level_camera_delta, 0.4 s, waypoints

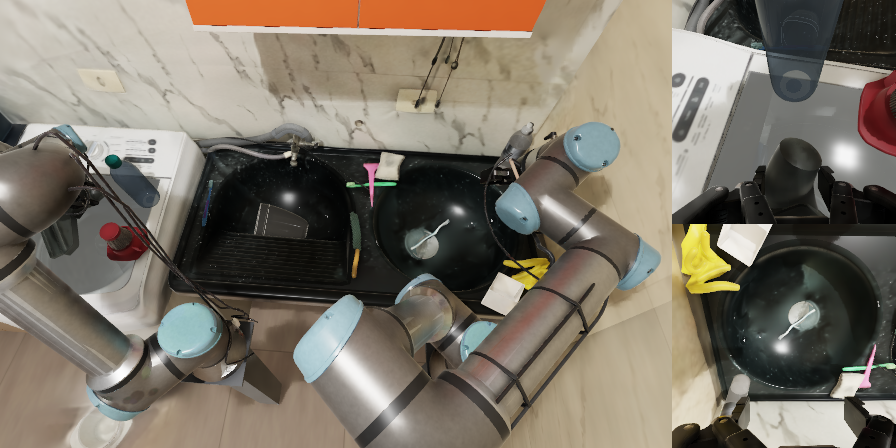R 400 690 526, 2 89 45, -100 0 6, 87. L -711 892 634, 35 91 21, 16 16 -97, 52. Camera 1039, 0 86 51, 100 -1 0

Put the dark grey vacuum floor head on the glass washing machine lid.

L500507500500500499459
